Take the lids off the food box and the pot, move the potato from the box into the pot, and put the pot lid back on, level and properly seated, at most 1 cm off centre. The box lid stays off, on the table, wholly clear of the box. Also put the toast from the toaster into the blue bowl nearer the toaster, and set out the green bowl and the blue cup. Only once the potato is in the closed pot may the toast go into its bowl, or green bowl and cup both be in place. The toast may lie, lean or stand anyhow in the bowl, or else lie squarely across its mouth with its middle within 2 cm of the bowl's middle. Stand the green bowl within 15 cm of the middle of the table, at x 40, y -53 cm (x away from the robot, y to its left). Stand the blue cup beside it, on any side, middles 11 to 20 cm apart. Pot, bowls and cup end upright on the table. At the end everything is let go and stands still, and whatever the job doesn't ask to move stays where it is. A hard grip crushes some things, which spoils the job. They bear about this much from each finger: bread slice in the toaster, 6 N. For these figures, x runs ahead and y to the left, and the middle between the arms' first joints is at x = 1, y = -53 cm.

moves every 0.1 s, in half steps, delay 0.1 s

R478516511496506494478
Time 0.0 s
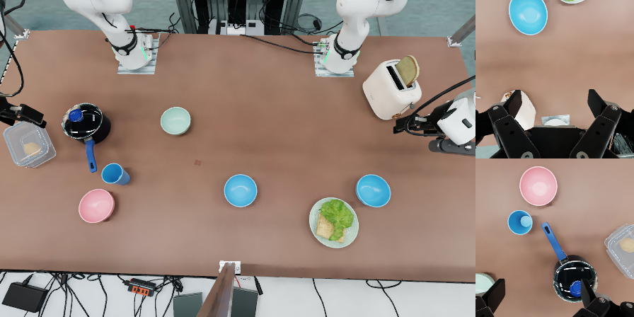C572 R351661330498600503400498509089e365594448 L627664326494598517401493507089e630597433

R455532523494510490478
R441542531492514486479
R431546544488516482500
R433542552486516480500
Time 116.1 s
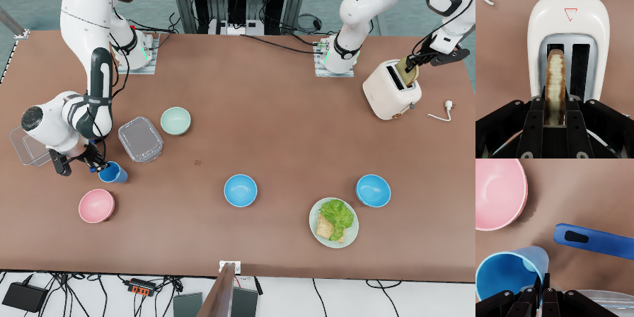C572 R370734322505600493444509582006e406615427 L683713421500600500403500474020e613604509

R578448518498486500495 L500430494
R581460524498484500495 L496412490
R569468526498486500495e481460546 L492412488
R573474528498484500495e479460545 L479428456492500512500
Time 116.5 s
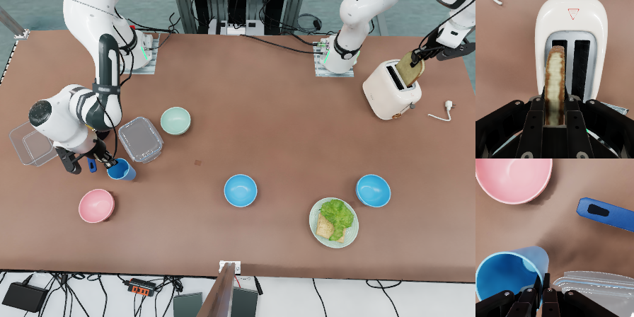C572 R381728323506600494437509577006e407612433 L684706422501600502403502474020e612606512

R575476528498484498495 L468448427490502520500e554480489
R573476522496484498495 L462468413491502524500
R577480522496484498495 L462486401493502528500
R579484520494482498495 L465500395495500532500
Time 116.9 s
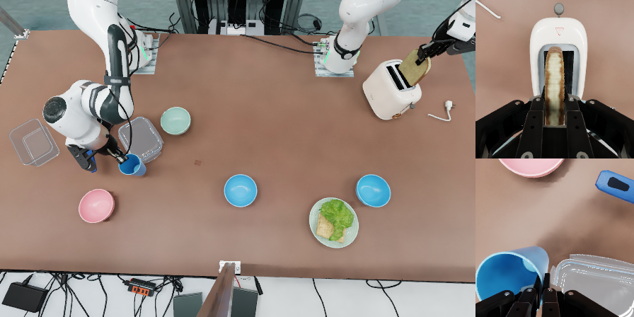C572 R391727327506600496430507571006e407610437 L681697415496600497403496475020e615606513

R579486520494482498495 L469506393497498532500
R581488520494482500495 L475510387497498530500
R581490520494480500495 L479512382497498530500
R578490518494480498495 L481512384497498528500
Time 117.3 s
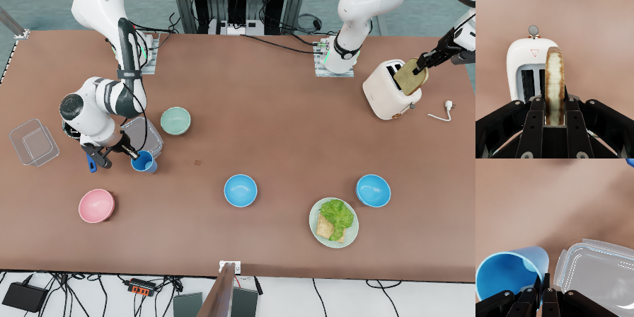C572 R402727330507600497424507565006e408609440 L675697403482598494405482476020e625600506

R578490518494480498495 L483512382495500528500
R578488518494478498495 L483512382493500528500
R576486516494478498495 L483512384493500526500
R578486514494478498495 L485516384493500526500
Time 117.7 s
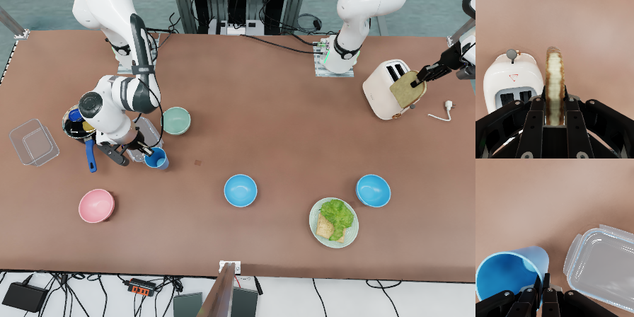C572 R414729333507600497419507558006e410609442 L670698389469595492408468476020e633595493

R580484512494478498495 L485520382493500526500
R578484510494478498495e484484514 L487524384493500524500
R580482508492478498495e486486512 L489532384493500524500
R582482508492478498495 L489536384493500522500
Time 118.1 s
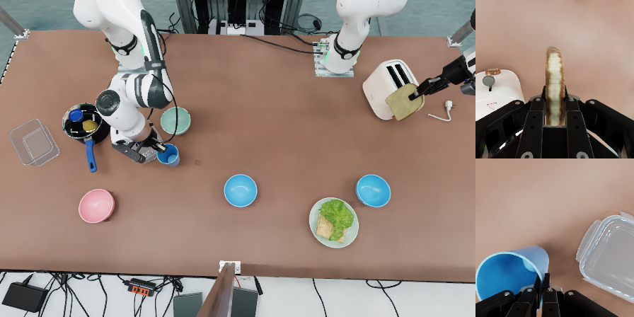C572 R424730337508600499414507550006e411609444 L665699375457589489414455477020e639592478

R582480508492478498495 L489538388493500522500
R582482508494478498495 L489540390493500522500
R582484508494476498495 L487538390493500524500
R580486508494478500495 L487536394495502522500
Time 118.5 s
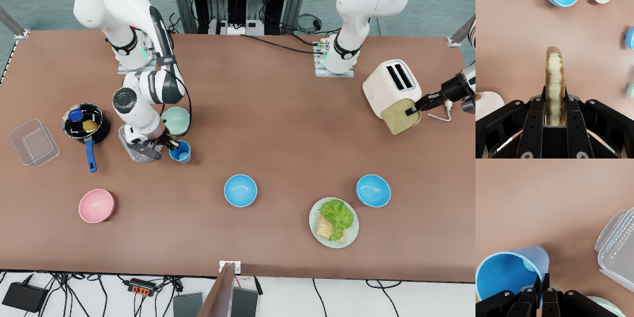C572 R436731339509600499409508541006e412609445 L661703361446583486420444478020e640591461

R566498504494480500495 L487538392495502522500
R552508501492484502495 L487538390495502522500
R540518495492486502495 L487540390493500522500
R526522487492492504495 L487542390493500522500
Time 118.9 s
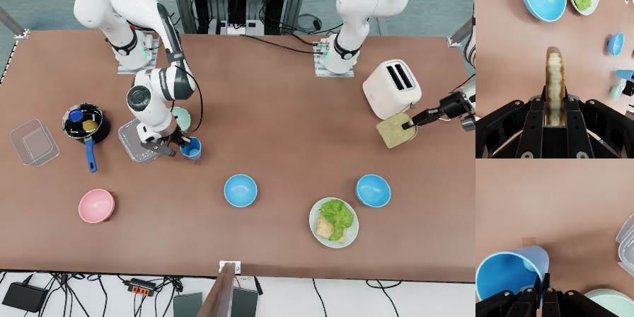C572 R445732343510599500406510533006e414610445 L657707349436575484427434480020e640594444

R516524482492494502495 L485544388493500522500
R509522478492498502495e512516488 L487542392493500522500
R509516476492498500495 L489544392491500524500
R511510476492500498495 L491544392491500524500
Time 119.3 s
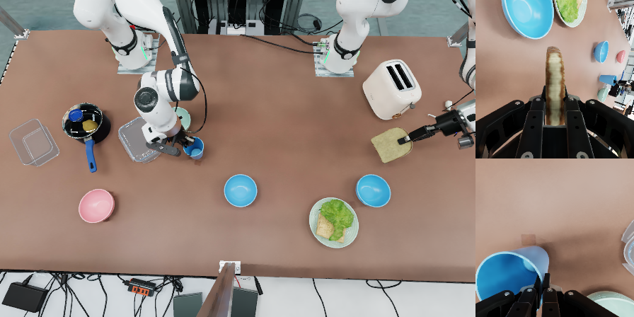C572 R446736344509600501405508531006e415611445 L652711335428567482435426482020e640600428

R511506476492498498495 L491544394491500524500
R513502476492498498495 L491544392491500524500
R513502478492498498495 L489544392491498524500
R513502478492500498495 L490542398491498522500
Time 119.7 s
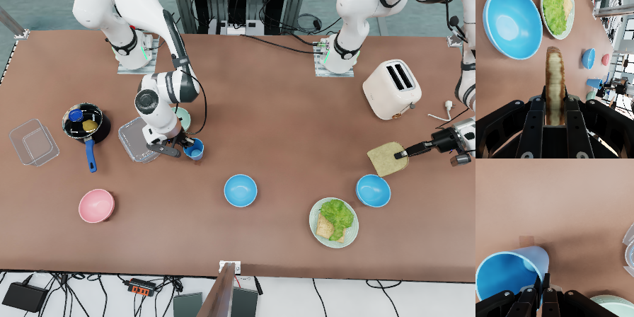C572 R446738344509600501405508530006e415612444 L648715322420558481445418484020e643609416

R513500478492500498495 L496536420492498518500
R515498478492500498495 L498532430492498516500
R515498478492500498495 L501526438492498514500
R516498480492500498495 L501522442492498514500
